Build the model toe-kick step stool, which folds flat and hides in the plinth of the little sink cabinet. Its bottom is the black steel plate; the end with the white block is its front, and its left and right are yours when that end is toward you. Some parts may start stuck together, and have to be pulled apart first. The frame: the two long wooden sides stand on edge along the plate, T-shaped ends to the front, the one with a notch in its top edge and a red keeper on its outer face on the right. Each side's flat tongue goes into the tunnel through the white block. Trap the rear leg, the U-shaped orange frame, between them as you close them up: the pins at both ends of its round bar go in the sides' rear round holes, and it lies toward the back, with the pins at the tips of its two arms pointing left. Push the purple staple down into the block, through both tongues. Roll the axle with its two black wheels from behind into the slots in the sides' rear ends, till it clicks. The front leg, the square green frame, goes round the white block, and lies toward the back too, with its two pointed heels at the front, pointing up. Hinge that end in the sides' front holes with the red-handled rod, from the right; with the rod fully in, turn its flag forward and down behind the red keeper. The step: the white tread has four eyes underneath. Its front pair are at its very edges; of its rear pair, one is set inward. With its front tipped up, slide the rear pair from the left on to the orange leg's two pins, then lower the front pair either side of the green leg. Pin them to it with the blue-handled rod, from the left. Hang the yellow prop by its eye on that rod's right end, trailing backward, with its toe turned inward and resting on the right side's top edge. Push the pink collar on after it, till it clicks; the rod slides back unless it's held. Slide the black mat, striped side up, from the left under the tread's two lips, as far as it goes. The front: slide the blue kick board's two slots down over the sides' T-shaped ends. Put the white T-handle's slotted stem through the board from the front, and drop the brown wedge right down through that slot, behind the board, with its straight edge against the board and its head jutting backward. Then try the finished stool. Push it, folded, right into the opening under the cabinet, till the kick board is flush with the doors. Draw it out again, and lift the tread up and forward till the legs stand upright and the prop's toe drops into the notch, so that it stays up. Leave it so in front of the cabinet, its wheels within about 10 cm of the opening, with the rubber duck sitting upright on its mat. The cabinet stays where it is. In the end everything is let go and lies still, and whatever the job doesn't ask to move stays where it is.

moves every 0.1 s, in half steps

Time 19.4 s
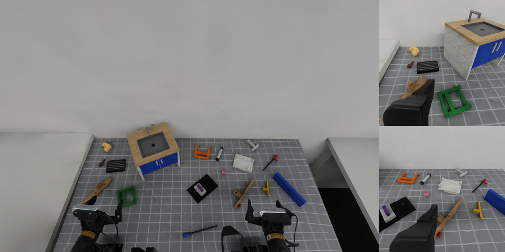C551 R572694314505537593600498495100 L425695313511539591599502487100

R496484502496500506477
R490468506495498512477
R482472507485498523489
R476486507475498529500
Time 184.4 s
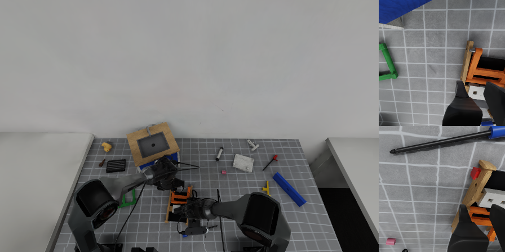C551 R504731313496597525400498492034 L477718332495600505600505494029

R501498516498522502500 L439440489513528513500
R503498526498530504500 L435440489515530515500
R507502530498532504500 L437444489515528515500
R512504531498534504500 L433446487515528517500
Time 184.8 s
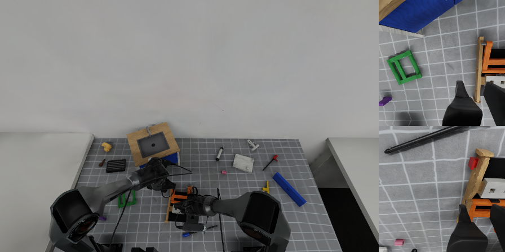C551 R504730317497596526400495505034 L468708329491599512597511479029

R512504531498536504500 L429448486515528517500
R511504529498534504500 L431452487513526517500
R514506535496540504500 L425460488511530521500
R518506541496544504500 L419468486509534526500
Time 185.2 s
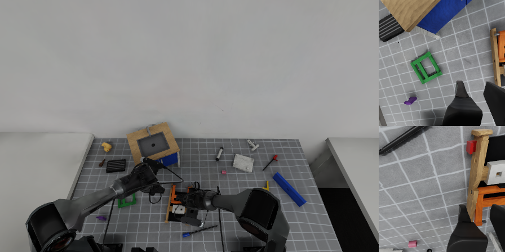C551 R506730323499596526403492524034 L457701326486597520591521465029

R513506529496534504500 L437480491507524522500
R515504529498536504500 L442494493503524524500
R518504535498540504500 L438506493499526528500
R522504543498548506500 L435520491494532532500
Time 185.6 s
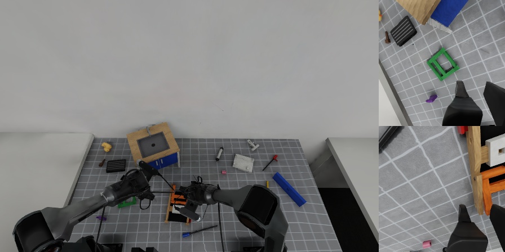C551 R508730328501596526411489543034 L448701323477595522581531451029

R526506547498550508500 L438528493490532535500
R528506545498550508500 L444534493486530533500
R528506545498550508500 L448542495484528533500
R528504545498550506500 L448546493480528533500
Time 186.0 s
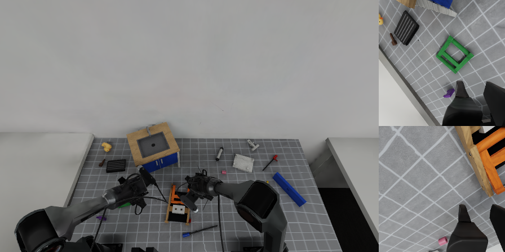C551 R513730336504596526426485565034 L440707320465592519565538434029

R528504545498550506500 L450548493478528531500
R528504543498550508500 L451546490476530531500
R528504541498550508500 L453544488475530529500
R526504537500550510500 L451542486473530527500
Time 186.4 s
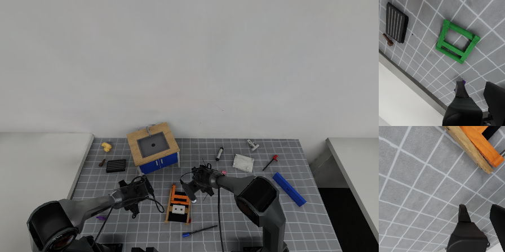C551 R517730344506596526446482582034 L433714317453587512547536420029

R524504537500550510500 L449540485473528527500
R522504535500550510500 L449538483471528525500
R520504535500552510500 L449536483471528525500
R516504533500552510500 L449532481469530526500
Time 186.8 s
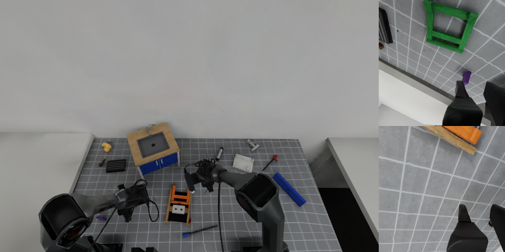C551 R521730350508596525471478593034 L425720313443582506530527408029

R516504531500550510500 L451530478469530524500
R509506522498534508500 L463520486479520517500
R509506518498532506500 L467516488479518515500
R507506518500530506500 L467514488481516513500
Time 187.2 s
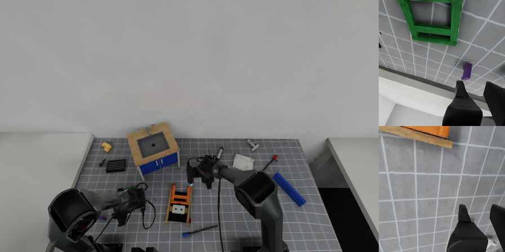C551 R523730353509597524491476597034 L420723310437577502517516403029

R507504518500532508500 L465514486479518513500
R505504514500524506500 L474512491485512511500
R505504512500520504500 L478510493487512511500
R502506510498518504500 L480508493488510509500
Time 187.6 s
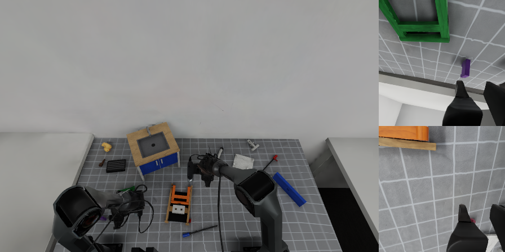C551 R523730356509596525504475597034 L417725308433574500510508401029

R502506510498518504500 L478508491486510509500
R502504510498518504500 L478506491486510509500
R502504510500518504500 L478506491486510509500
R502504510500518504500 L478506491486510509500
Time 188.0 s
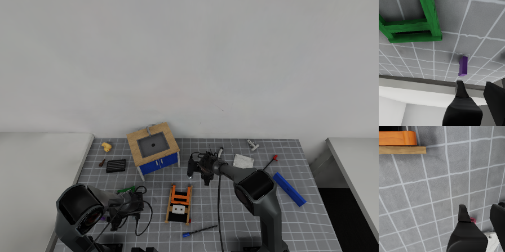C551 R524730357510597524512475596034 L415726306431572498506502400029

R502506508498516504500 L482506495490508506500
R502506506498510502500 L486504499494506506500
R500506504498506502500 L490502500496504504500
R500504502 L490502500
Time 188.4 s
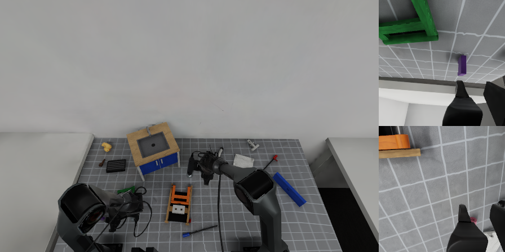C551 R524730358510597524516475595034 L414726306430571497504500400029

R500504502 L490502500
R500504502 L492502502
R500504502 L494500502
L496500500
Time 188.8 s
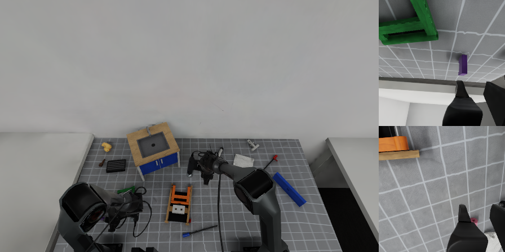C551 R524730358509597523517475595034 L413726306429571497503499400029

hold
hold
hold
L488522501500508502500
L480540501500514502500
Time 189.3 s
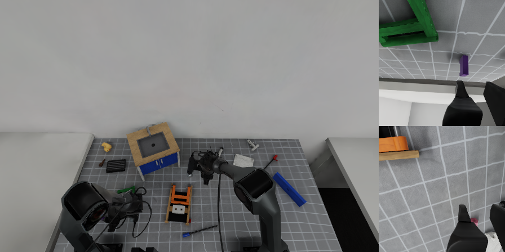C551 R524730358509597523518475595034 L412728306428570499499498400029

L482538503502514500500
L484532505504508498500
L482528505
L482522503
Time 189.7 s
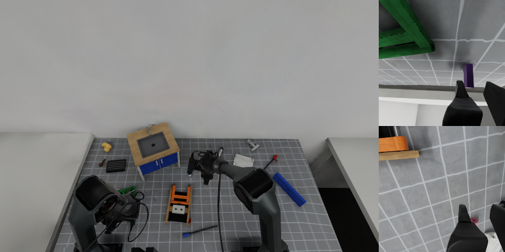C551 R524730358509597523518475595034 L408734306428570503494498400029

L484520503
L486516503
L488514501
L488514501
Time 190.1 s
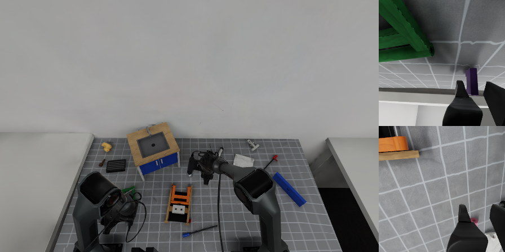C551 R524730358509597523518475595034 L406736306429570503494498400029

L488514501
L488514501
L492510500
L496506500
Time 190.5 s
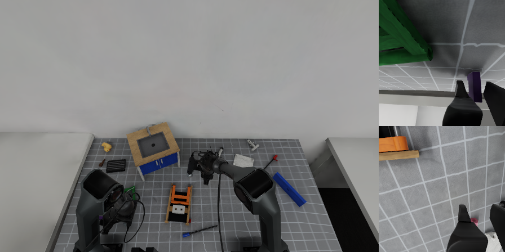C551 R524730358509597523518475595034 L404738307429570503493498400029

hold
hold
hold
hold
